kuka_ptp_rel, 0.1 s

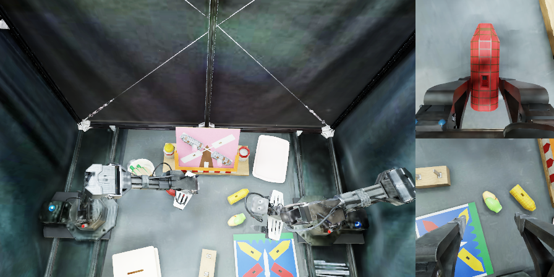R joints 16 -32 32 -17 60 32, -33 -168 251, 10 54 -83, 98 -18 0, 61. L joints 10 23 9 9 71 -155, 93 103 28, 9 27 -96, 95 -32 0, 31. Camera -217 18 1244, 43 -2 -90, 2 -100 3

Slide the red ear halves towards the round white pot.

R: GRIP(62.0)
L: PTP_REL {A1 0.02, A2 0.23, A3 0.17, A4 0.03, A5 -0.40, A6 -0.05}
L: GRIP(0.0)
